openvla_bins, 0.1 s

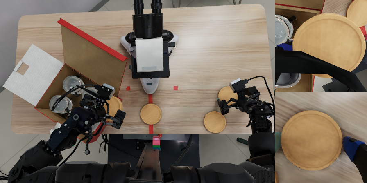R 403 19 893, -11 -26 96, 91 -42 -1, 94. L -101 63 761, 30 -7 95, 88 40 -25, 94. Camera 926, -7 -14 -99

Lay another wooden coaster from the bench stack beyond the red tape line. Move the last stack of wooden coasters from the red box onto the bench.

125 127 123 128 127 127 255 129 127 128 128 129 128 211
